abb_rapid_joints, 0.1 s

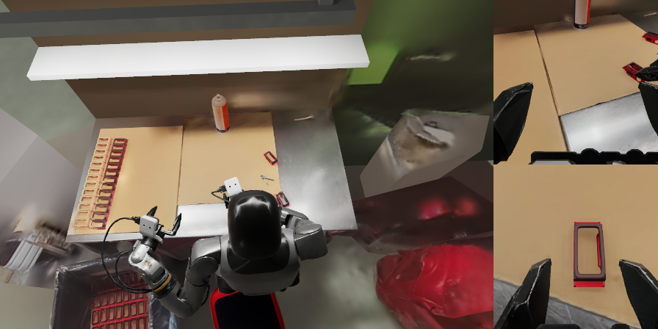R joints -37 -3 57 -7 71 34 -74, 268 68 41, 69 20 -69, 27 -96 0, 54. L joints 28 23 69 -37 -33 41 -71, 164 279 166, 90 -35 -27, -36 -93 3, 82. Camera -150 31 1068, 46 -2 -89, -8 -100 -1
T_ROB_R: MoveAbsJ [-36.9,-3.3,57.1,-7.3,70.7,34.1,-74.0], vmax, fine, tool0;
T_ROB_R: g_MoveTo 53.8;
T_ROB_L: MoveAbsJ [28.5,23.0,69.4,-37.0,-32.7,40.7,-71.4], vmax, fine, tool0;
T_ROB_L: g_MoveTo 81.8;

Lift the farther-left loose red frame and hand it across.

T_ROB_R: MoveAbsJ [-36.6,-3.8,57.8,-5.9,69.2,32.9,-72.5], vmax, fine, tool0;
T_ROB_R: g_MoveTo 54.1;
